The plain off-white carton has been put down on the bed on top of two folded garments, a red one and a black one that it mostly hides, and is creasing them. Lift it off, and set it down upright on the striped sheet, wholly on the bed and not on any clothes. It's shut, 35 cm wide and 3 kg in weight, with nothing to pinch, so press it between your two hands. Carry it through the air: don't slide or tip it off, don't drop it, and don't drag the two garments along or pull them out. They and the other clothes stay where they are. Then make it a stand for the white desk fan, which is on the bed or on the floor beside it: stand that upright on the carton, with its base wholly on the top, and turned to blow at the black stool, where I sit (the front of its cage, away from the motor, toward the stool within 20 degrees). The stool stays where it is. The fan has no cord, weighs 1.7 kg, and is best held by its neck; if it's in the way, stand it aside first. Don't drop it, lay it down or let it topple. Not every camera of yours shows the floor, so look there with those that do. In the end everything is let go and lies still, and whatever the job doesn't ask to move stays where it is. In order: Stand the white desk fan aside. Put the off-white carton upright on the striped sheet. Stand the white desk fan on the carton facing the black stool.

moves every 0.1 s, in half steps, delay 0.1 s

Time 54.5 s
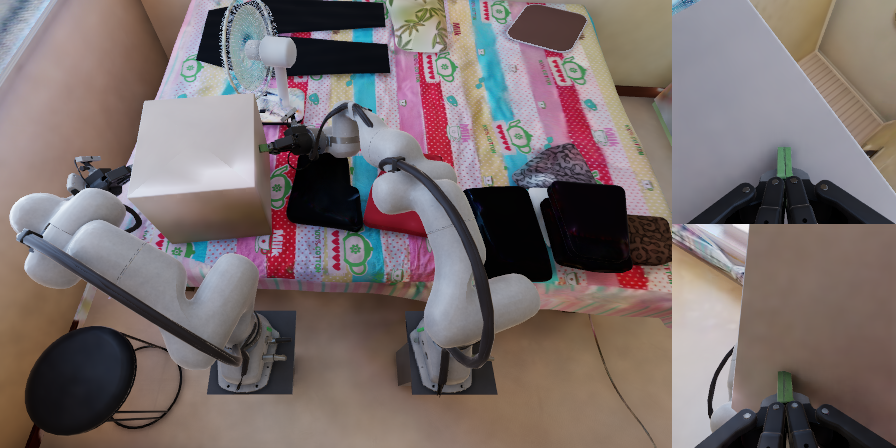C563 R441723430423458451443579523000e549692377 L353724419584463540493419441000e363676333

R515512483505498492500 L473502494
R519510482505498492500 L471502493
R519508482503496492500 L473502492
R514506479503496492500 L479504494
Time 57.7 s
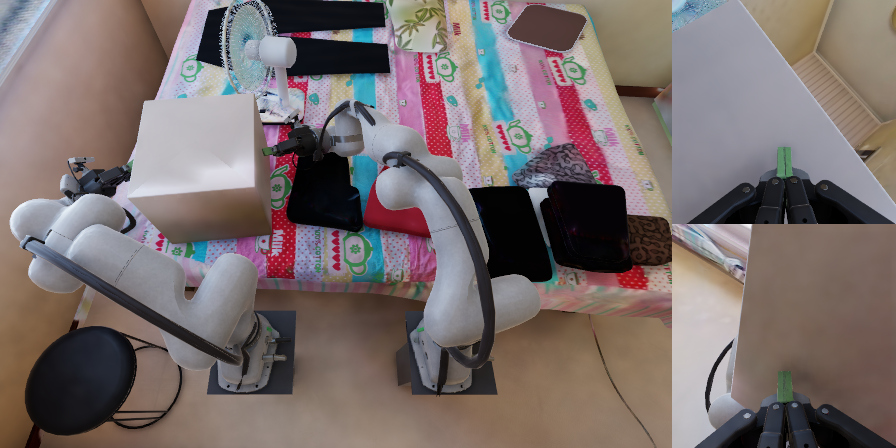C563 R444724428422463450445580525000e551688377 L349724419583462540492420441000e361680332

hold
hold
hold
R500496500
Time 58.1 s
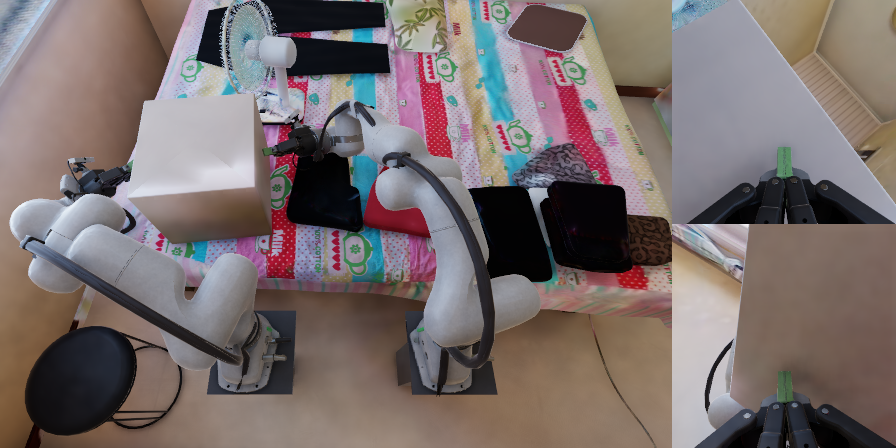C563 R444724429422463450446580525000e551688377 L349724419583462541492420441000e361680332

hold
hold
hold
hold
R524490496502500498500 L500492504497500508540
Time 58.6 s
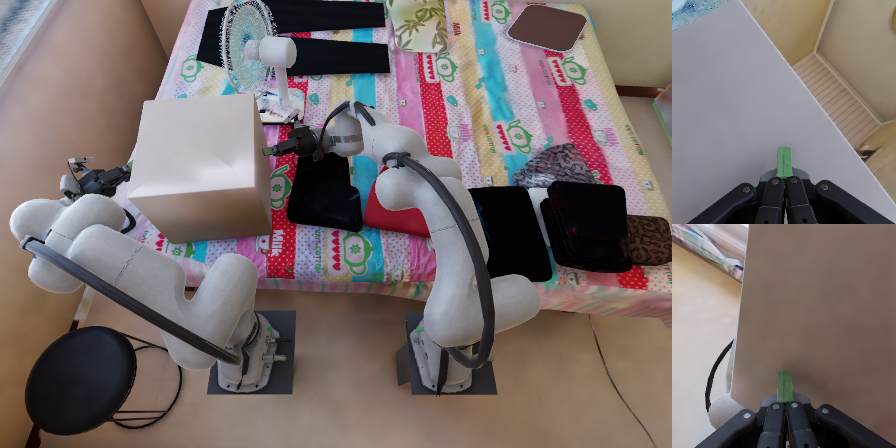C563 R444724429422463450446580524000e551688377 L349724419583462541492420441000e361680332

R545480490506500497500 L501482508493502515540
R573472488507500493500 L503470512488506523540
R597466481511502489500 L505460514485508531540
R610464474513502487500 L507458513483510536540
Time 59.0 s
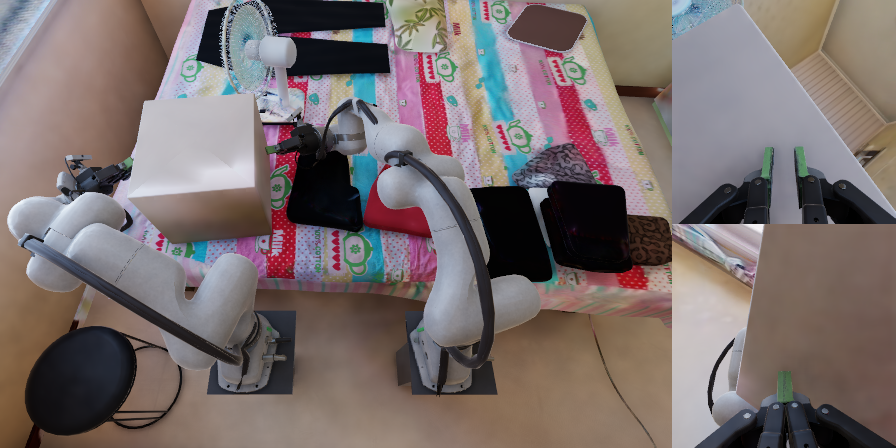C563 R449722430422464449446581525000e553684377 L348721420585468542497418443032e362676332

R592470470513502487500 L509468507485510531540
R591470462513502487500 L510472505485512531536
R591472458513502485500 L508478503483512534526
R598474453515502485500 L508478505483512536516
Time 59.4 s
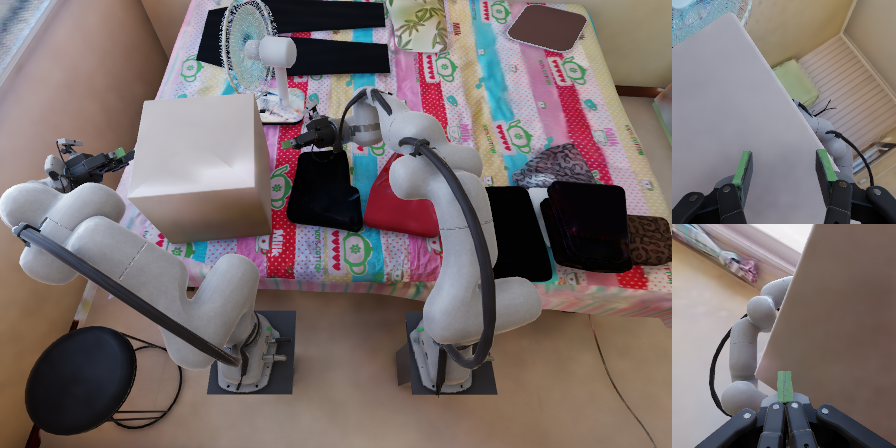C563 R461718430420471448451582529000e559673376 L348715423590482540506414449070e366669334

R585478458513502487500 L506482503485510529507
R591476458513504487500 L506480503485510531500
R595476458511504487500 L506480501485510531500
R602474455513504487500 L506480503483512536500
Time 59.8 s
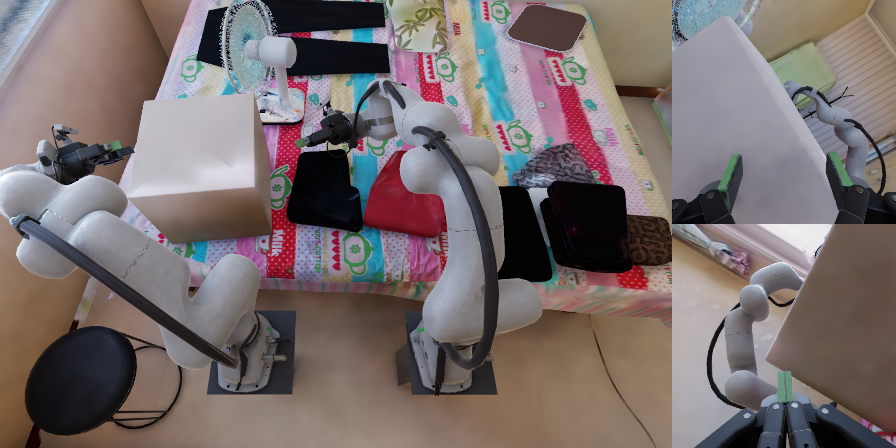C563 R474715429417479448457584534000e565662373 L349710425592498538517413454077e369663335

R587478458511502489500 L506484501485510529500
R589476458509504491500 L506484501485510531500
R590478456509504491500 L506484501485510533500
R598478455509504491500 L506482501483512536500
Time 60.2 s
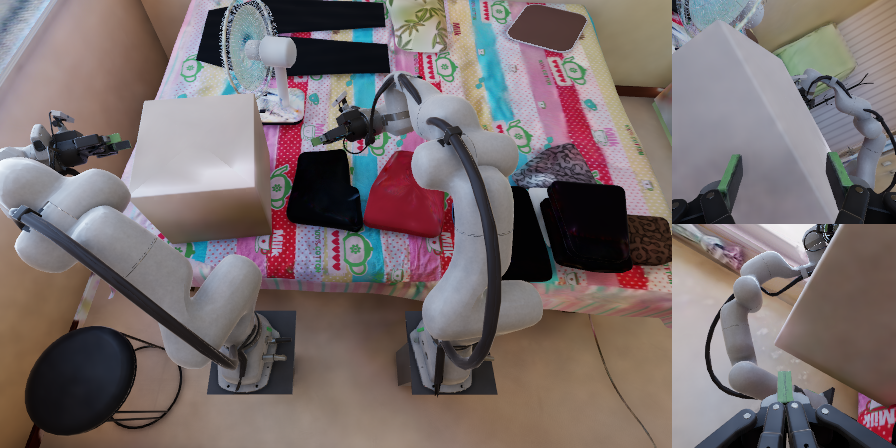C563 R485712428416484449461585537000e569655370 L349707426593510535525413458077e372659336

R583482459507502491500 L504486500485510529500
R587480458505504493500 L504486502485510531500
R588480456506504495500 L502488502485510533500
R598480455506504495500 L502486502485510535500
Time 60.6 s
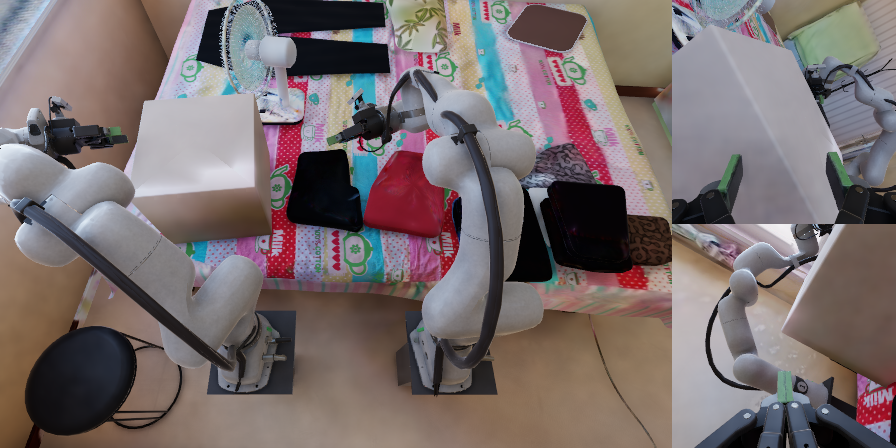C563 R498709426414488450465586539000e574649366 L350702428592526531536415462077e376654337

R583482459506504497500 L502488500487510531500
R585480458506504497500 L504486500487510531500
R586480456504504498500 L502488500485510533500
R594480454 L502488500485510535500
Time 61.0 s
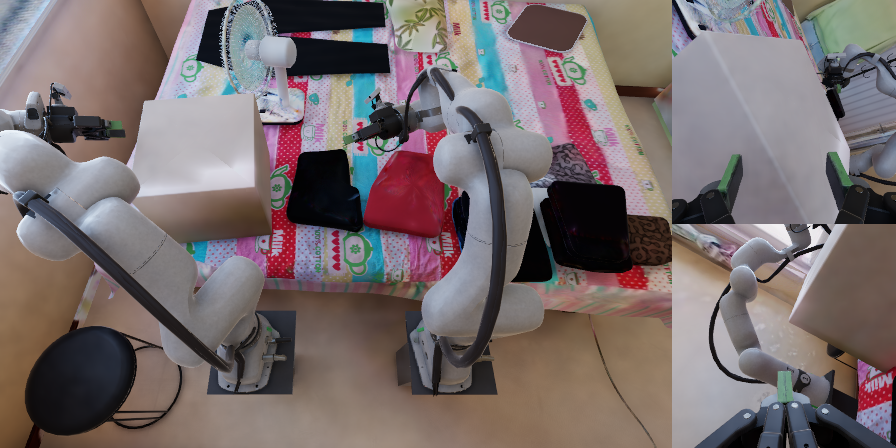C563 R508706425413489452467586539000e578645363 L351699429589537527545418464077e379651338

R579482457 L502492498487508531500
R581482459504504500500 L502490500487508531500
R583480459502506502500 L502490498487510533500
R592480456502506502500 L502488500485510535500
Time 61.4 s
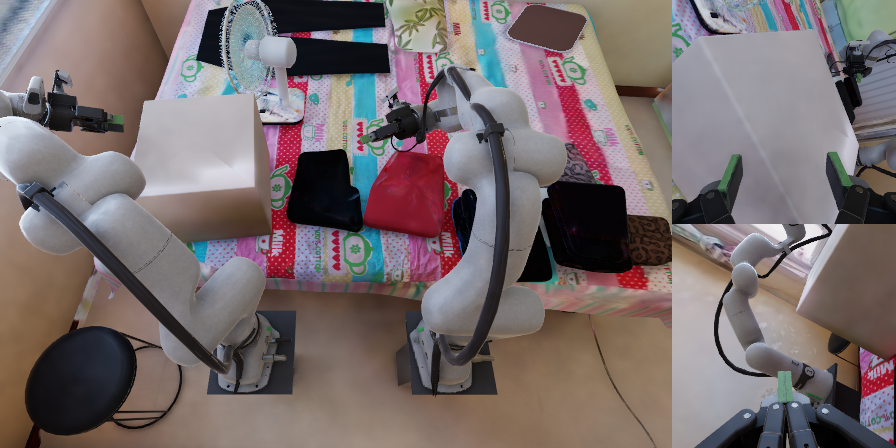C563 R520704424412489454468586540000e582643361 L353696430584550522554423466077e383648340

R577482459 L502492498489508531500
R581480461502506502500 L502490500489508531500
R581478461504506500500 L502492498487510533500
R589476458504506500500 L504492498487510535500
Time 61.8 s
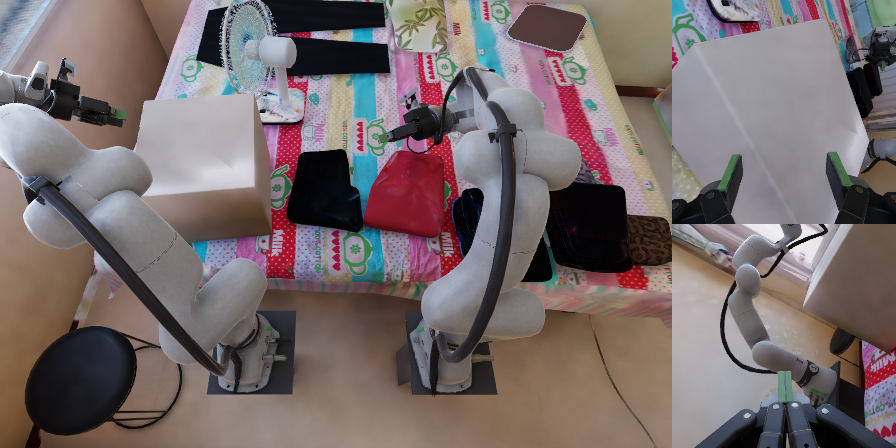C563 R532701423410487457469586540000e586641359 L354694432577561517563429467077e387645341

R573480461504506500500 L502494498489510531500
R575478463504508498500 L506490501489510535500
R577476465505508493500 L508490503488512541500
R563478464505506493500 L506492501487512537500
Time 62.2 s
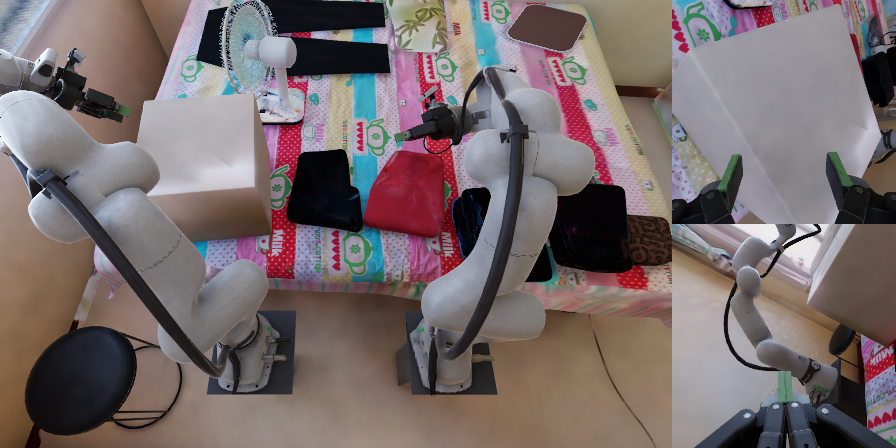C563 R544698422409488461471587541000e590639356 L356691433568572511571438467077e392642342

R543482466506504495500 L516490503488514543500
R519490468 L519492506488516547500
R503496468 L529498509489518553500
R497502468 L541502510489522555500
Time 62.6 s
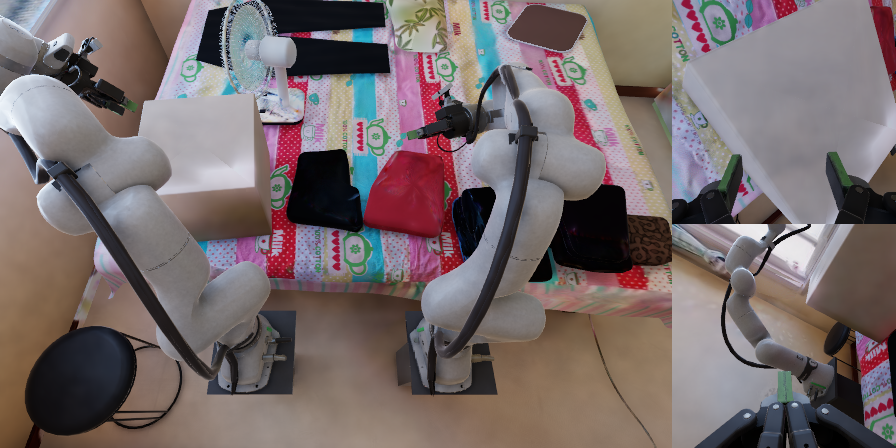C563 R550696421407490463474586543000e592637354 L359689437552585504581453464077e399638343

R497502468 L555510513489526555500
R497502470 L563518512491528553500
R498498474 L570526516492532549500
R498498482 L572530518494532545500
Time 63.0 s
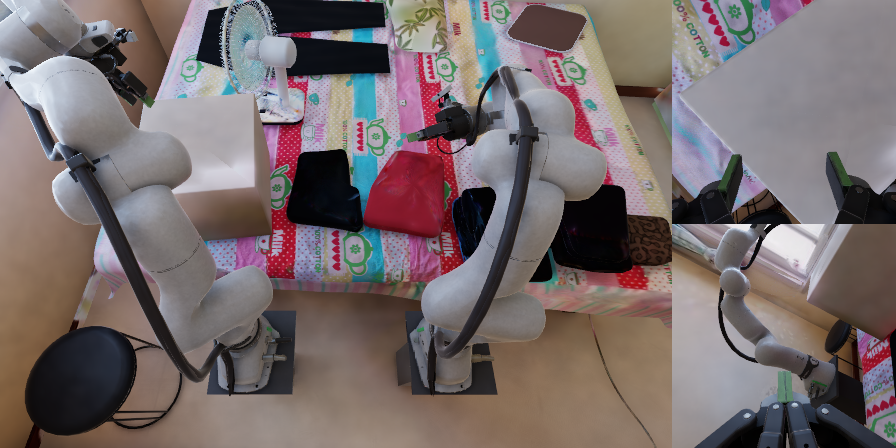C563 R549697419408490462474587542000e592636353 L369690443529596496585473455077e409633343

R499498490 L555526509495526535500
L555520511497528534500
R500502504 L555514513497530536500
R501506508 L547508510497526532500
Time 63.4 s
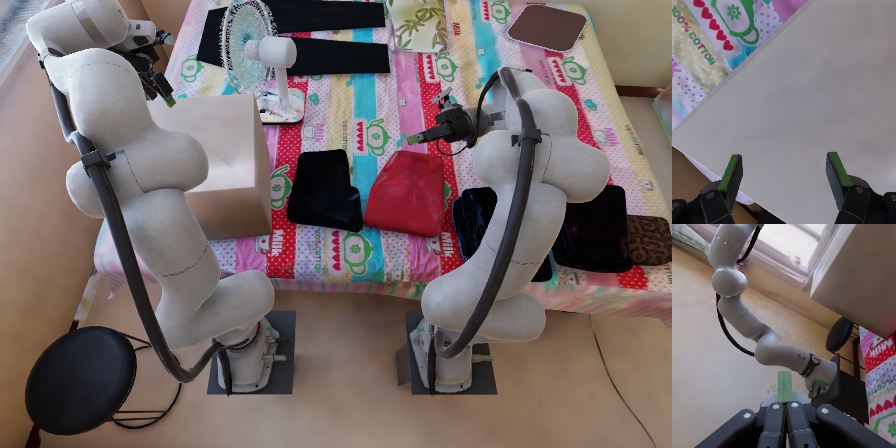C563 R549696417408491462473586543000e591635351 L379693448513599493582486444077e417630342

R503506508 L560502515499530532500
R503504506 L564498516499532534500
R502502504 L553496513499528530500
R500502504 L561494513501530530500
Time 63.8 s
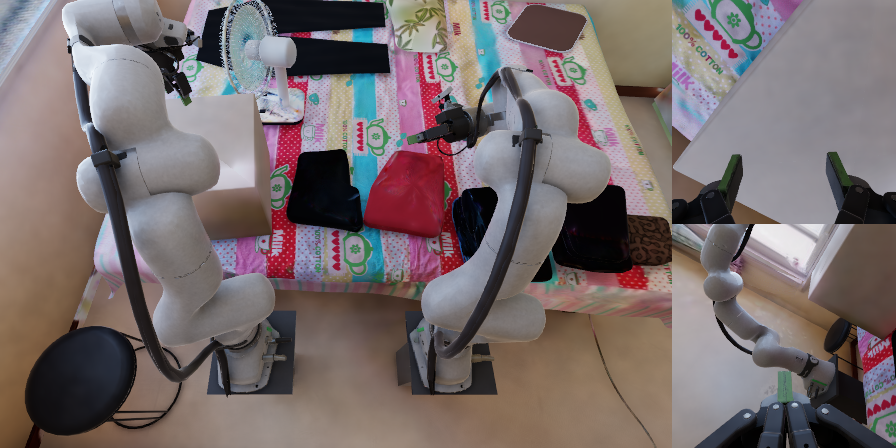C563 R549696417408491463474586544000e591635351 L390693452498600492575496434077e422628341

L564490514501532530500
L555492511500530528500
L563490512501534530500
L568490514501536530500
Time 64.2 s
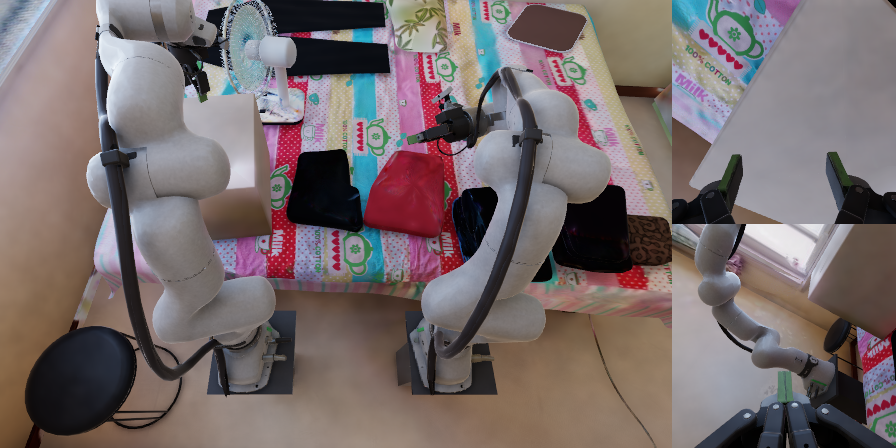C563 R549696417408491463474586544000e592635351 L401692455487599495565505424077e427627340

L559490511500534528500
L565492512500538526500
L567492512500540526500
L555494511500538524500
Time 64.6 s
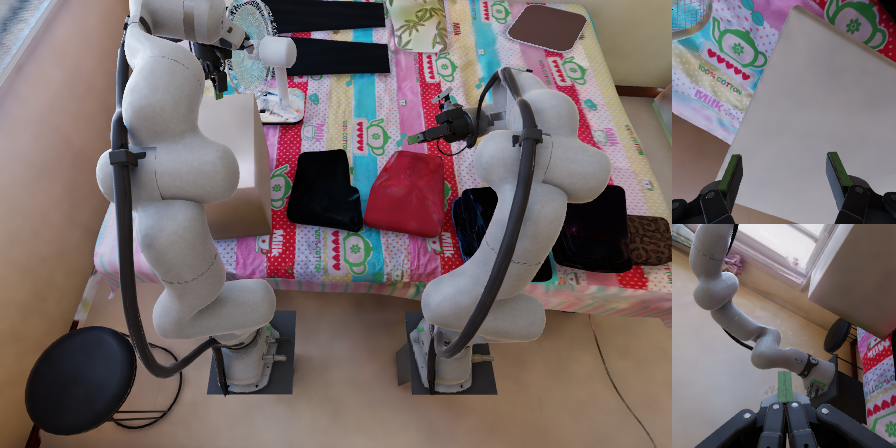C563 R549696417408491463474586544000e592635351 L415691459475597499550513415077e432626339

L561496511500542526500
L565496512498546526500
L551496510498540524500
L557500513498544526500
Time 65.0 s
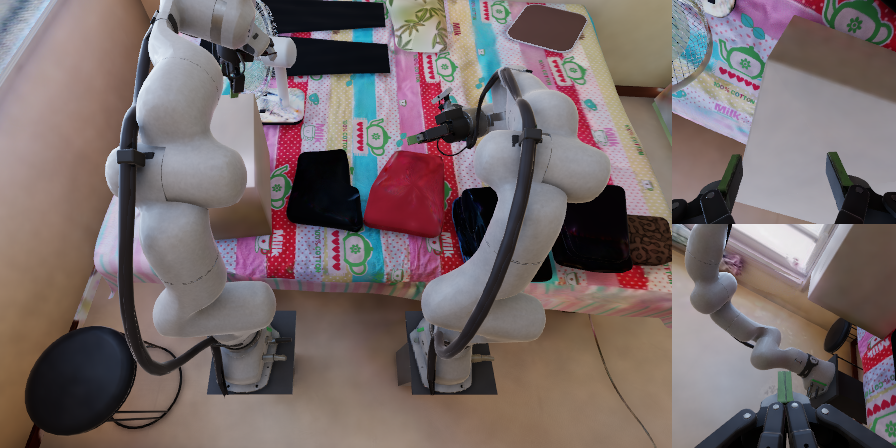C563 R549696417408491463474586544000e592635352 L426691461467594505534517408077e435626339

L560502517498548528500
L545502512498540524500
L552508516498544526500
L556510521500548528500
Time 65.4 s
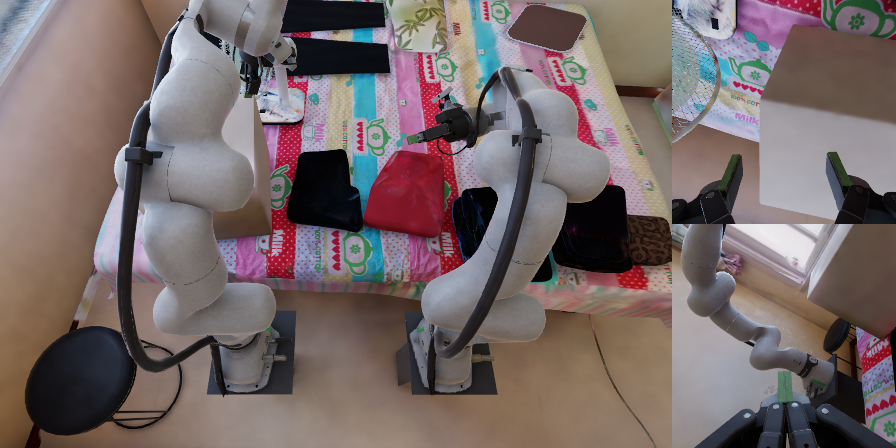C563 R549696418408491463474586544000e592635352 L435692463461591511519519404077e438626338

L561518527501554532500
L569524530501556534500
L565532534499558536500
L562536539499558536500
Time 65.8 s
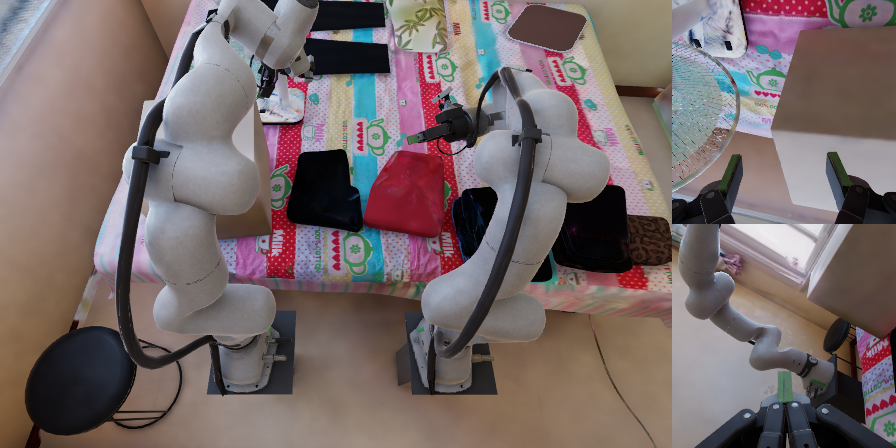C563 R549696418408491463474586544000e592635352 L448696467452585524490522403077e441626339

L554542547501556536500
L551548554501556538500
L543552558503556538500
L542556563504556540500
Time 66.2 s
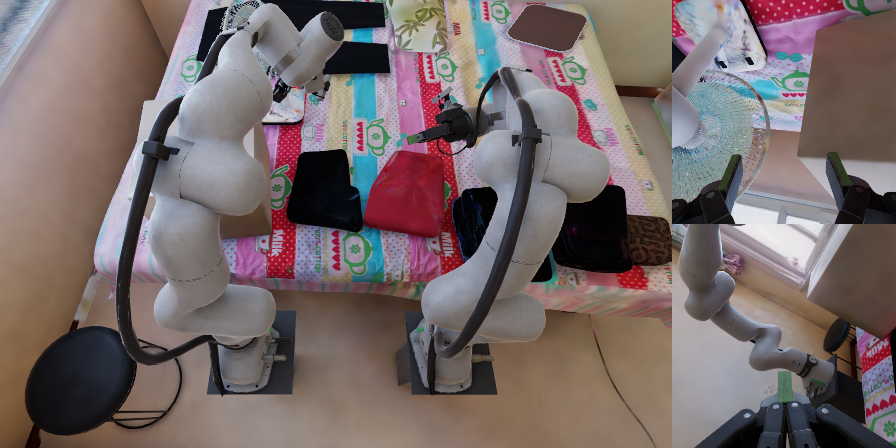C563 R549696418408491463474586544000e592635352 L455702473448577537467522408077e443628341

L534558569504554540500
L529560574504552540500
L519544559503540530500
L512544563505538530500
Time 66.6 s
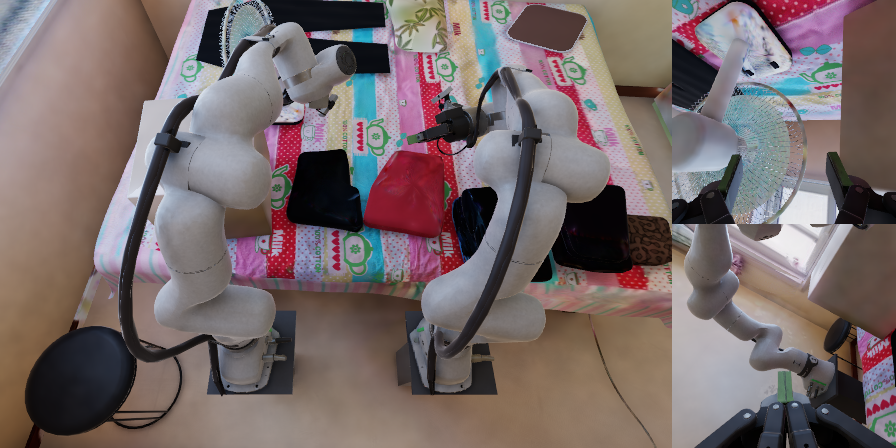C563 R549696418408491462474586544000e592635352 L460713482447567552443517419077e445631347

L508544572507538532500
L506536566507534530500
L504546572506532528500
L503548580508532527500
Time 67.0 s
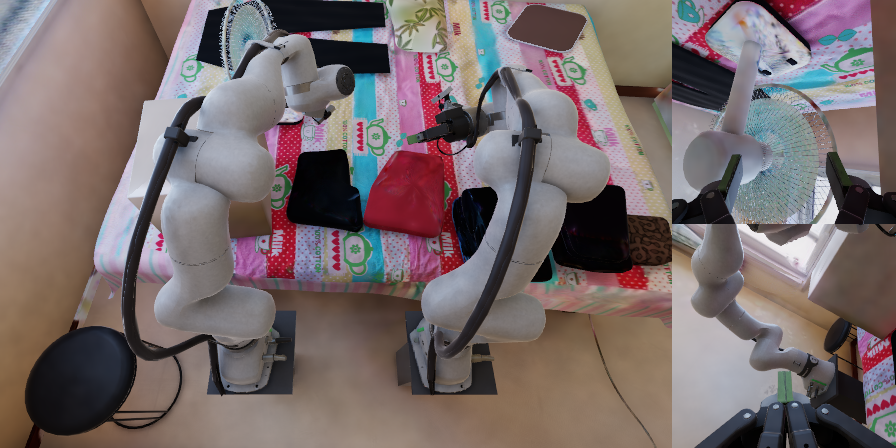C563 R549696418408491462474586544000e592635352 L460719488448560560432513428077e445635351

L502546588510532527500
L498550595512532527500
L498550597512530525500
L498546595512526523500
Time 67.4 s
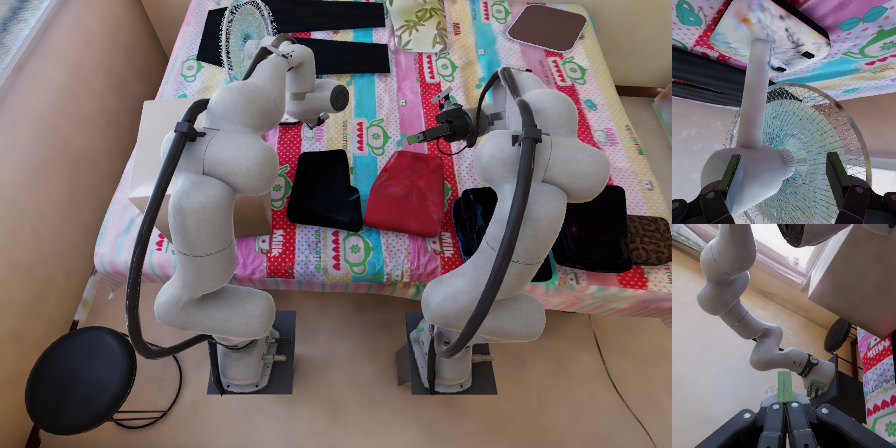C563 R549696418408491462474586544000e592635352 L458727498451552570421508439077e446640357

L500538586512524521500e519564553
L506522568510518517500e517548539
L507516560507516515500
L511510553507514513500
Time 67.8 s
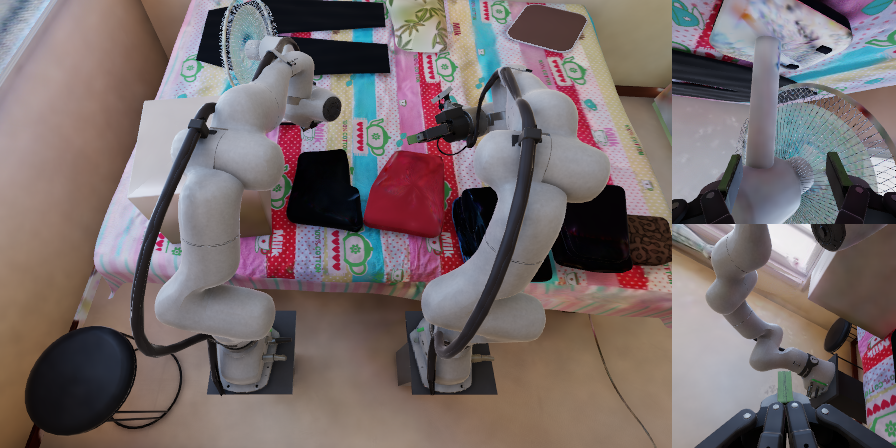C563 R549696418408491462474586544000e592635352 L456733506453547575417505445077e446647363

L508508549507514513500
L506510546507514513500
L506512542507512511500
L506510540505512512500
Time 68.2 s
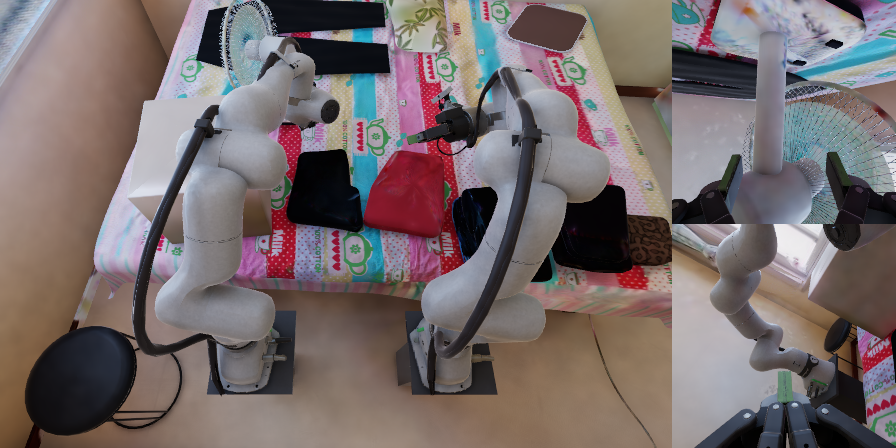C563 R549696418408491462474586544000e592635352 L455735510454544578415503448077e447650366

L508510539505512512500
L507508538505512512500
L507508536505510510500
L509504529505510510500
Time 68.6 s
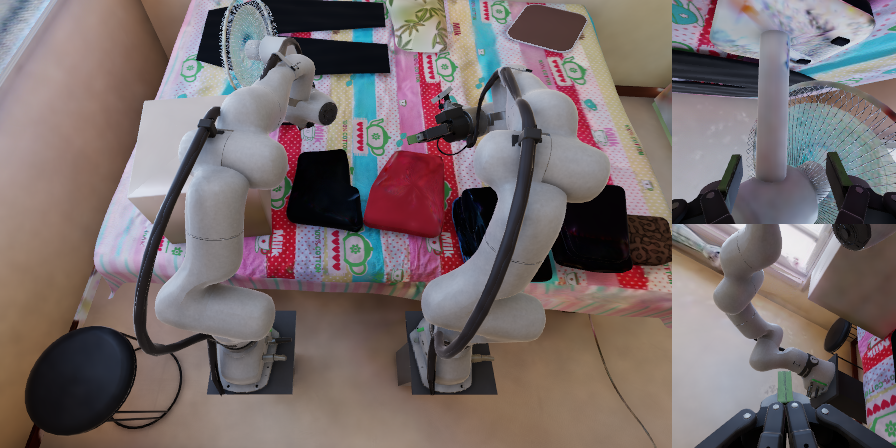C563 R549696418408491462474586543000e592635352 L454736513455542579413502450077e447652367

L510502525505508508500
L510500521505508508500
L510498519503508508500
L510498519503508508500
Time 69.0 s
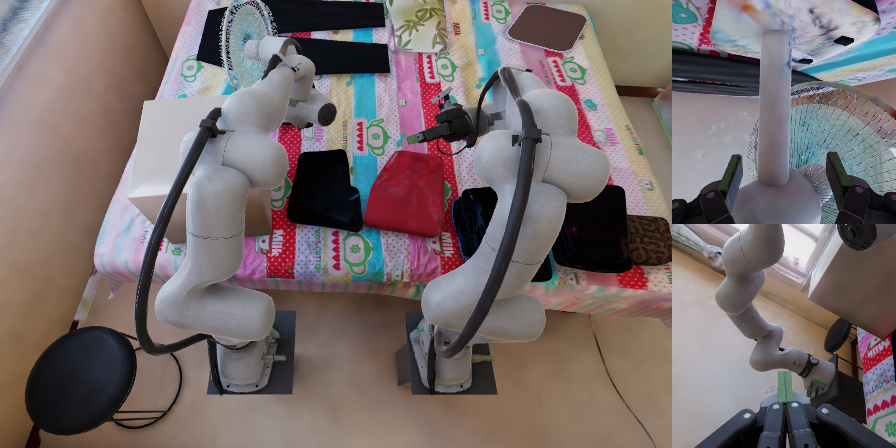C563 R549696418408491462474586544000e592635352 L454737513456542579413502450077e447653368

L510498519503506508500
L507500515503506506500
L505502512
L503500506
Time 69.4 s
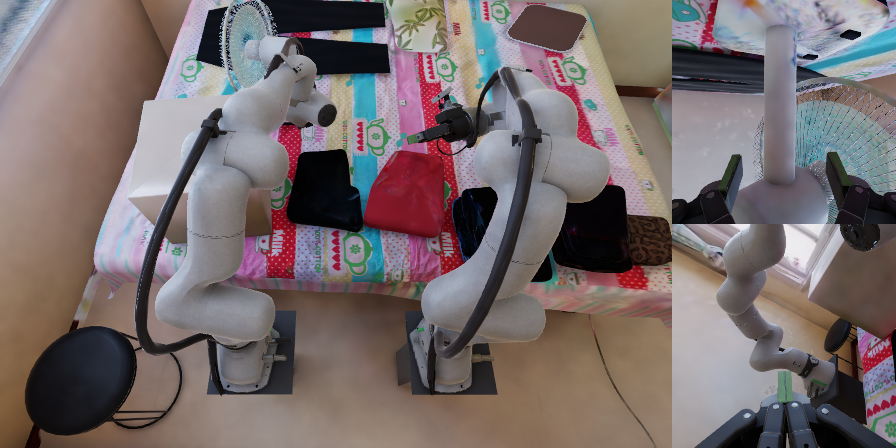C563 R549696418408491462474586544000e592635352 L456736515457539581412500453077e447654368

hold
hold
hold
hold
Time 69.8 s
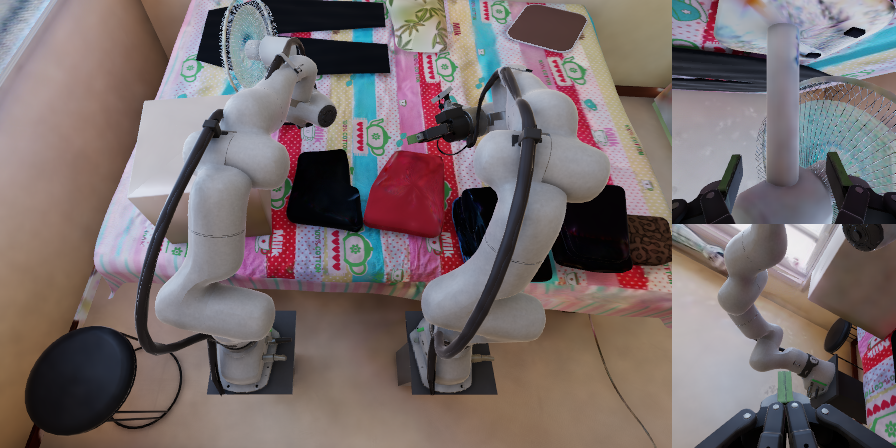C563 R549696418408491462474586544000e592635352 L456736516457539582412500453077e447655369

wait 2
L493500511
L486500525
L478500544498498500500
L471504557
L474510550
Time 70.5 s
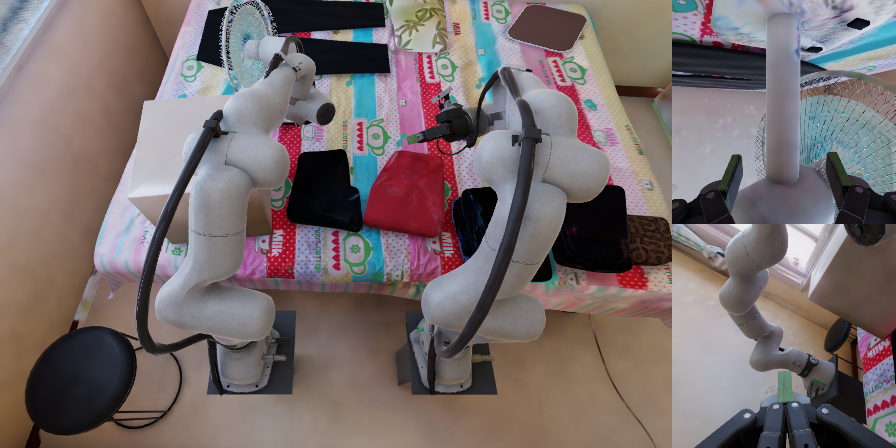C563 R549696418408491462474586544000e592635352 L454735520457538582411500453077e447657370

L476514548
L480514544
L482512542
L483510538
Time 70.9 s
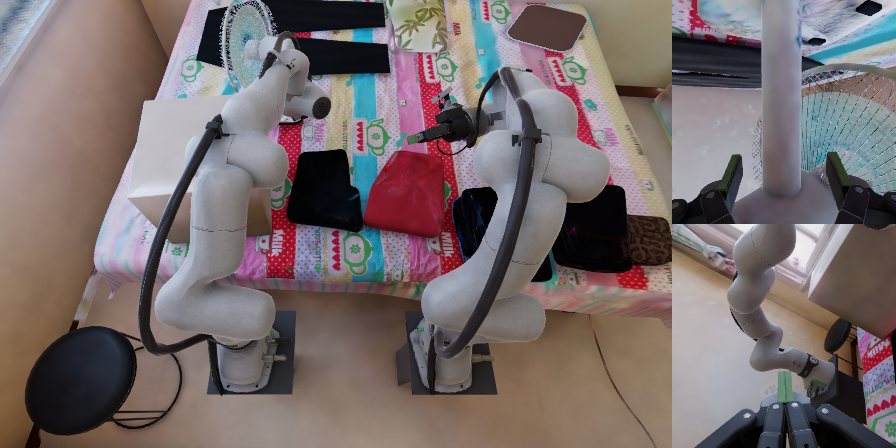C563 R549696418408491462474586544000e592635352 L450735526457537582412500453077e446663373

L487510529
L488510525
L488510523
L488510523496496496500
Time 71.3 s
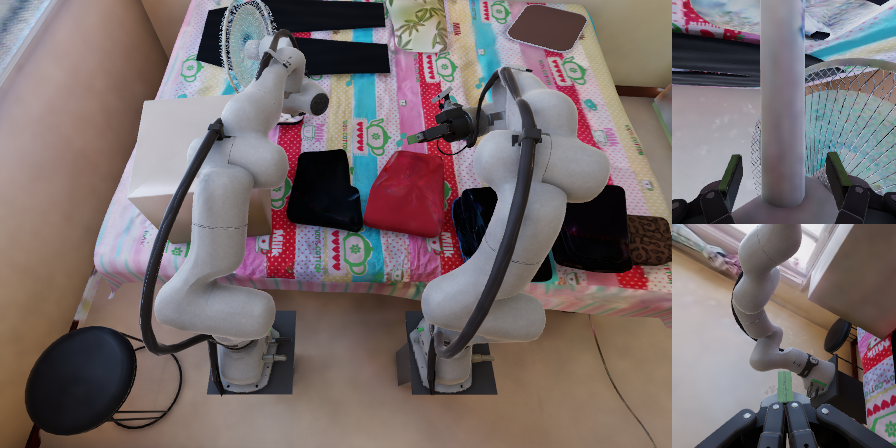C563 R549696418408491462474586544000e592635352 L449735529456537582412499453077e445666375

L488512523496496496500
L488512519496498496500
L489512515496498496500
L491512509496498496500
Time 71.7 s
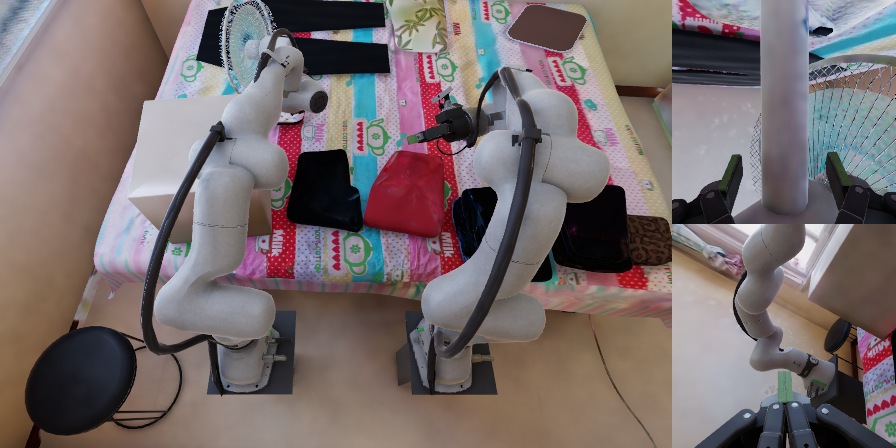C563 R549696418408491462474586544000e592635352 L448735532456537582412500453077e445669376

L493510507496498496500
L494510505494498497500
L496510502494498497500
L496510502494498497500
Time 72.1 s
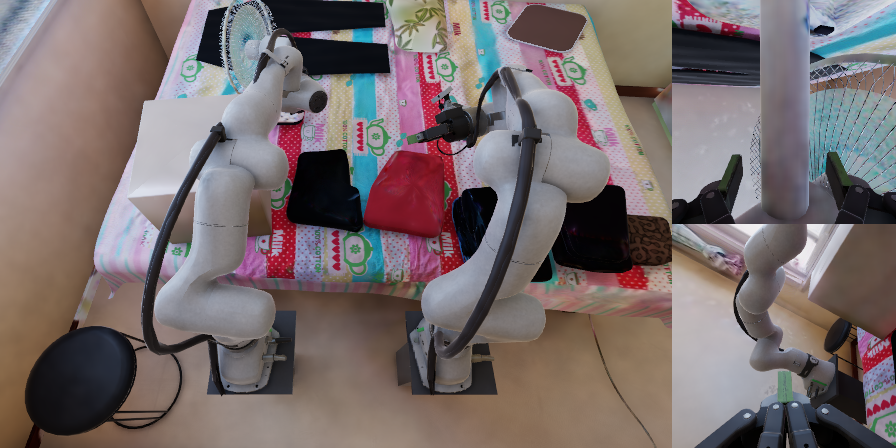C563 R549696418408491462474586544000e592635352 L448735532456537582412499453077e444670377

L494508503
L494506501
L496504500
hold
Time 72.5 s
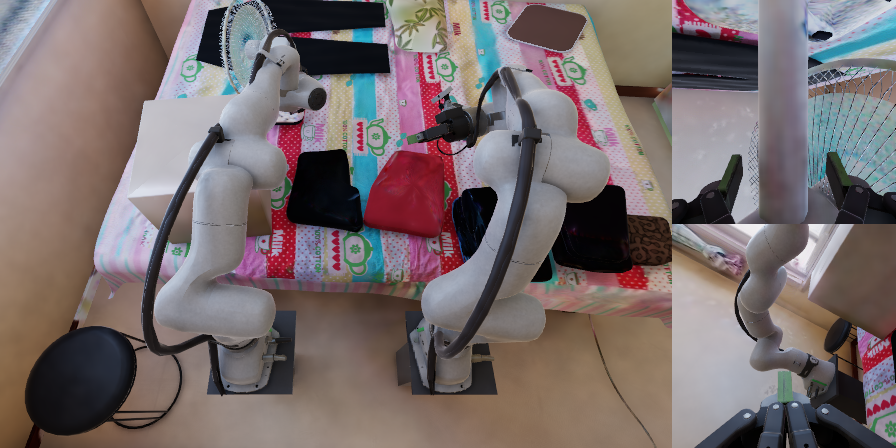C563 R549696418408491462474586544000e592635352 L447737532456539581412500452077e443671377

hold
hold
hold
hold
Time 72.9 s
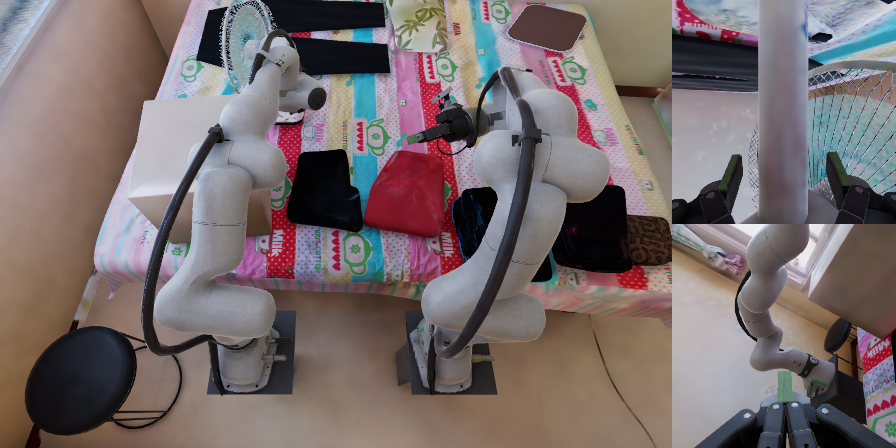C563 R549696418408491462474586544000e592635352 L447737532456540581412500453077e443671377

hold
L500498498500500500460
L500498498500500500460
L500498498500500500460
L500498498500500500460
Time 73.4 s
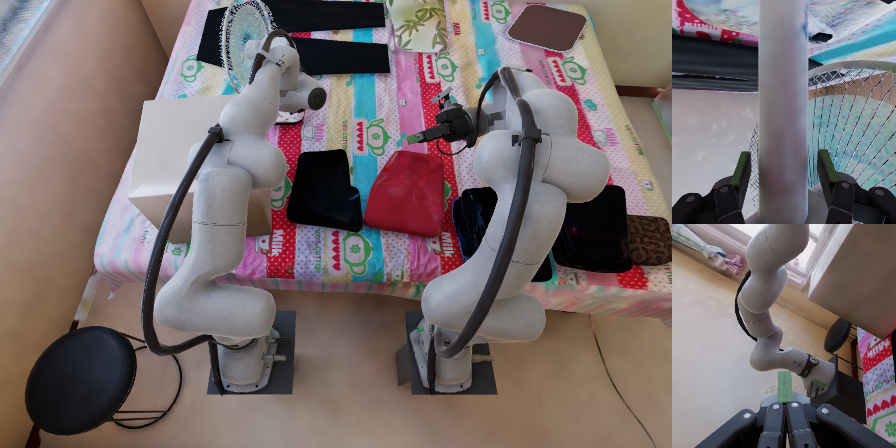C563 R549696418408491462474586544000e592635352 L447737532456540581412500453053e443671377

L500498498500500500460
L500498498500498500460
L500498498500498500460
L500498498500498500460
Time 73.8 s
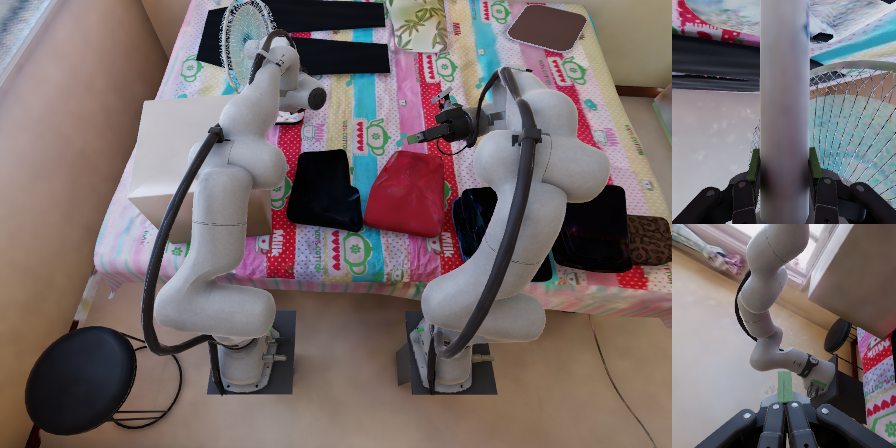C563 R549696418408491462474586544000e592635352 L448737532457540581412500453043e443671377

hold
hold
hold
hold
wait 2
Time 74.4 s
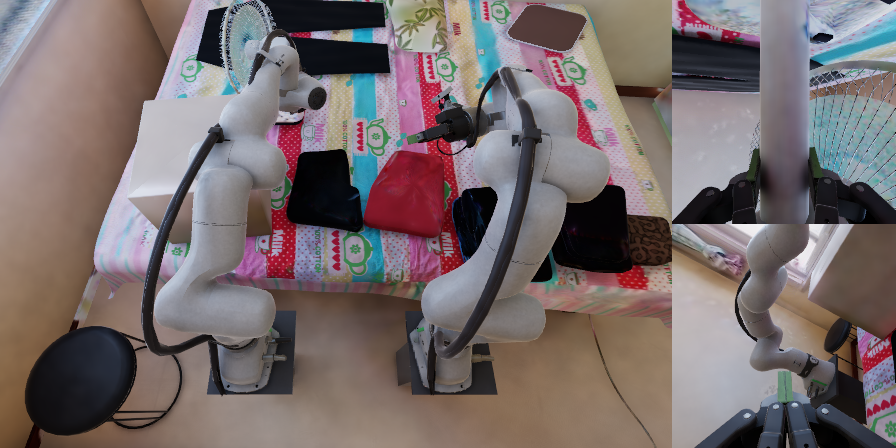C563 R549696418408491462474586544000e592635352 L448737532456540581412500452043e443671377

hold
hold
L498492500
L498486500
L498478500
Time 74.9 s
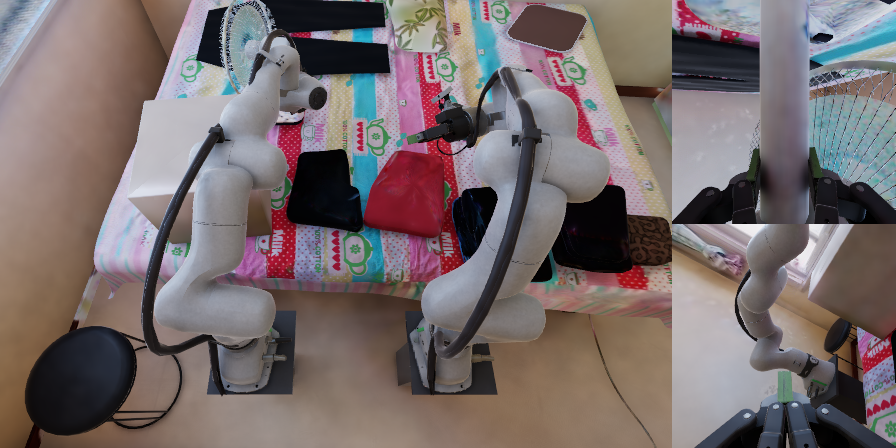C563 R549696418408491462474586544000e592635352 L448737532456540580412500452043e444671377

L498470500
L498462500
L498452500
L498442500
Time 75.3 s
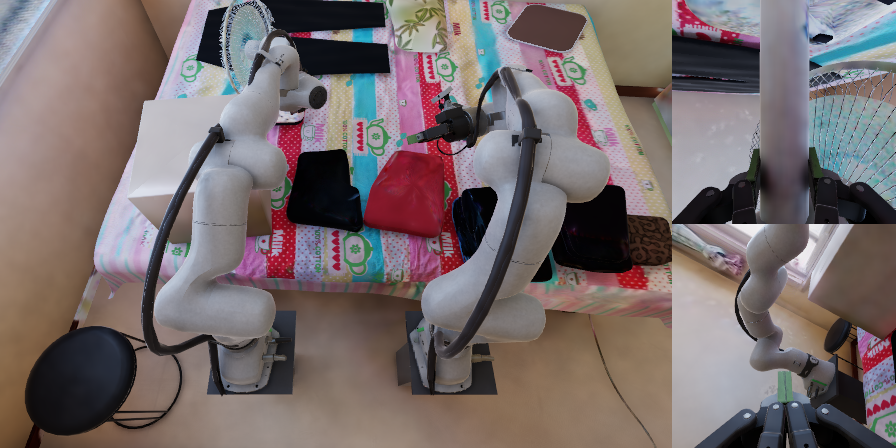C563 R549696418408491462474586544000e592635352 L448737532456541580412500452043e444671377

L498432502
L498422502
L498412502506502503490
L498402504506504503490
